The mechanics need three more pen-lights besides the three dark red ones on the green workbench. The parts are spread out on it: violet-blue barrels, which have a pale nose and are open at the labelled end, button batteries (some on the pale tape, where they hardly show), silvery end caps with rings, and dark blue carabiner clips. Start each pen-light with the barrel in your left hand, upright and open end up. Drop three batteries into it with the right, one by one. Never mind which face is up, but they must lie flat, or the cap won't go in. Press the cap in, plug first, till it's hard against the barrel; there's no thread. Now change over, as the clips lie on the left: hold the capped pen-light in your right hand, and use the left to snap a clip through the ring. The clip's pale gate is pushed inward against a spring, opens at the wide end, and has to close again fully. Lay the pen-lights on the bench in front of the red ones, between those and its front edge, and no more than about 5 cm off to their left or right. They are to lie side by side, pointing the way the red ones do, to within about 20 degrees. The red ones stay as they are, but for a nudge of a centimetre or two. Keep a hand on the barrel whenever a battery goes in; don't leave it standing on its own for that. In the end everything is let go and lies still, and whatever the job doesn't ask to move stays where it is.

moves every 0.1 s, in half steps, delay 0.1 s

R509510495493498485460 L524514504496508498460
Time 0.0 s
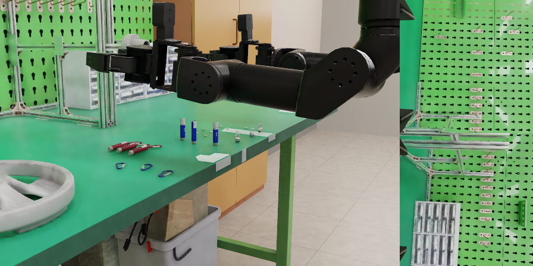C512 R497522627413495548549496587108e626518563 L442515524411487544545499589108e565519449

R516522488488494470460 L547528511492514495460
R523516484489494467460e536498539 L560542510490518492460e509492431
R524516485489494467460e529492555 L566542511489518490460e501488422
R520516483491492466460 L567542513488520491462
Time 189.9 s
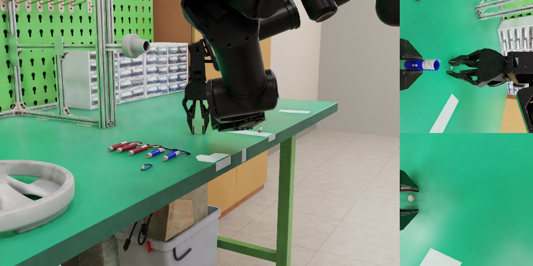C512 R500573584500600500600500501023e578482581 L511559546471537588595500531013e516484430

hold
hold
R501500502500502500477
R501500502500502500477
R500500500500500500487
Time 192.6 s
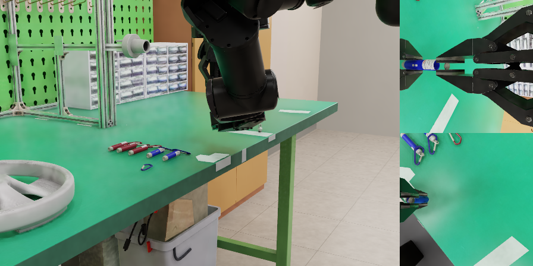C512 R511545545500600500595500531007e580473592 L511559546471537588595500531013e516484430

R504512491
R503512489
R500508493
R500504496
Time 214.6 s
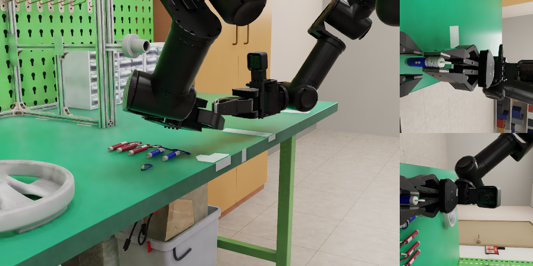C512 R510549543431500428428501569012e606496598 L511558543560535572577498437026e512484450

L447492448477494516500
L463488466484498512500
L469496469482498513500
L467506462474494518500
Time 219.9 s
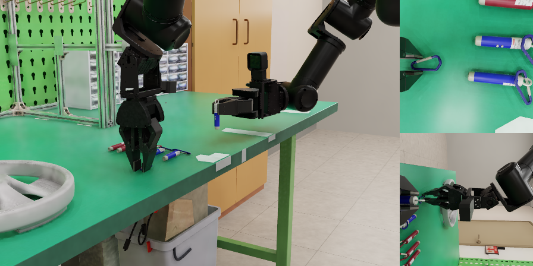C512 R510549543431500428428501569013e606496598 L470574496500600500592500460014e501456448

L503500498502500499488
L503498498500500500488
L502500496500500500488
L507474503499502498490
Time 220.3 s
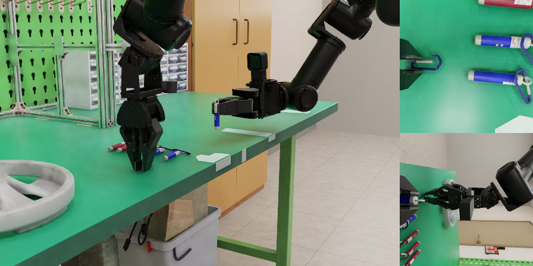C512 R510549543431500428428501569013e606496598 L470574496499600500592501460013e501456447

L510450508499504498490
L518450533501514502490
L530464549502524503490
L539478549503524501490
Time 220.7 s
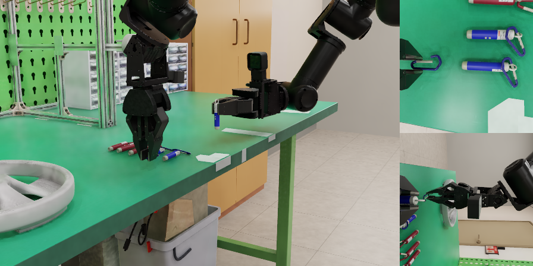C512 R510549543431500428428501569013e606496598 L474568499500600499589499454013e501452447

L538480550503524501490
L540480553501526502490
L539482551500524500490
L538484550501524502490
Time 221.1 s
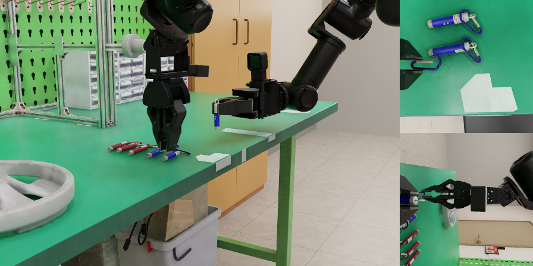C512 R510549543431500428428501569013e606496598 L484565509501600500579499439013e500450452

L539484551501526502490
L539484549500522500490
L517486527501552502490
L499490510501584502490
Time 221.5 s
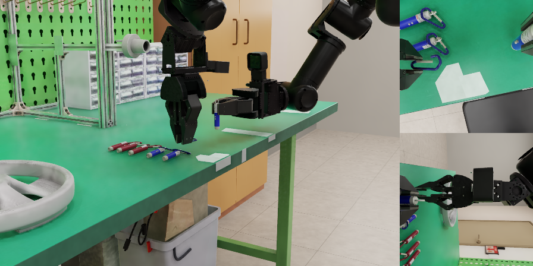C512 R510549543431500428428501569013e606496598 L492564518501600500564500423013e500448459

L491494494498590501490
L488492496499588503490
L486492497499588503490e500480512
L486492499501590502490e504484521
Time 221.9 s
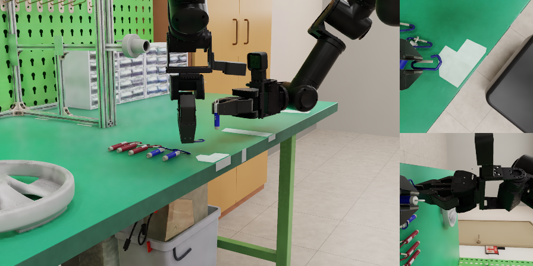C512 R510549543431500428428501569013e606496598 L493564518501600500501500400013e501442461

L487492501501588502490
L487490501499588503490
L495470526499562503490
L504450549500534504490
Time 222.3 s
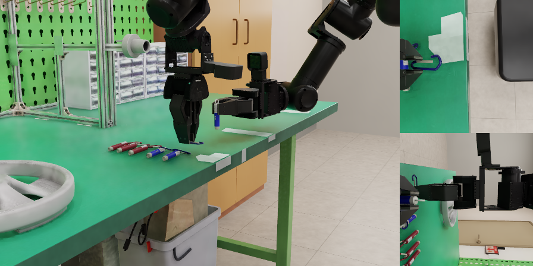C512 R510549543431500428428501569013e606496598 L493563518502600499441500419013e502440468

L515430573504534502490
L521420581503538501490
L517420586505538504490
L517424581505536504490
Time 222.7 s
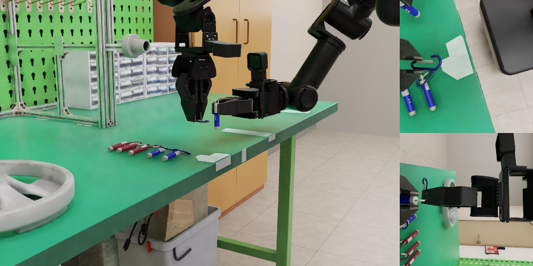C512 R510549543431500428428501569013e606496598 L498552530502600499422500438013e505433477

L517450562502524503490
L509472546502512503490e505504516
L511486529501506502490e499514503
L515492524
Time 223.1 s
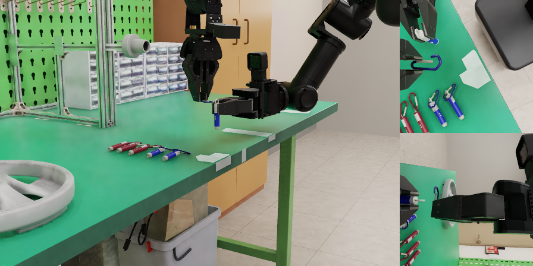C512 R510549543431500428428501569013e606496598 L501543540499600499413499451013e508430484

L510494517502502499490
L508496516
L508500514
L511502514e495522496
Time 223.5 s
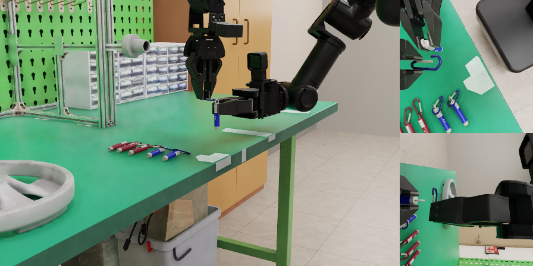C512 R510549543431500428428501569013e606496598 L503543543500600500412500452013e508432485

L511502514e493526493
L512504512
L504500507
hold
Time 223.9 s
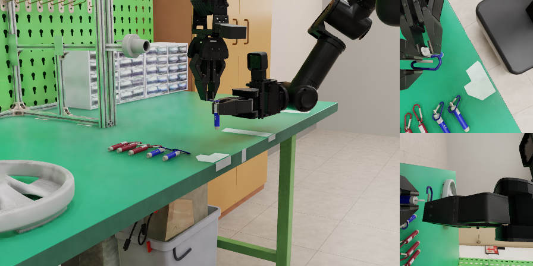C512 R510549543431500428428501569013e606496598 L505544545500600500412500452013e507435485

hold
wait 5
L501502502500498500490
L501504506500496500490
L504506507500496500490
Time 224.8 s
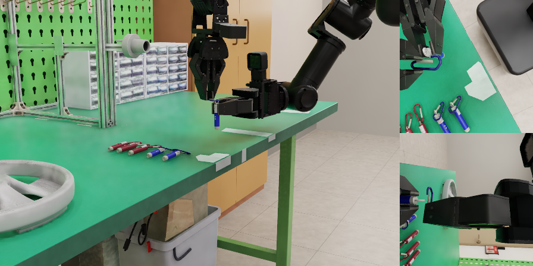C512 R510549543431500428428501569013e606496598 L505543546500600500413500451013e507435485

L507506507500496500490e495520496
L506506506e495522491
L508506505
L506502501
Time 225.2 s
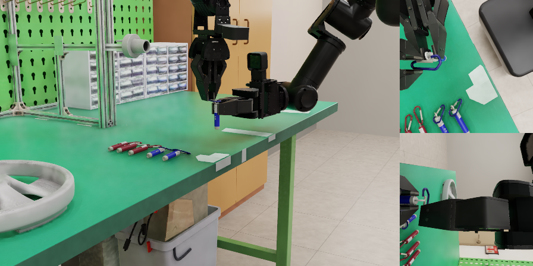C512 R510549543431500428428501569013e606496598 L506544547499600500414499449013e507438485

L506502501
L504502500
L503502501
L503502501
L504502500
L504502500
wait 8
L500500500
L501502502
L496502505
L491500508
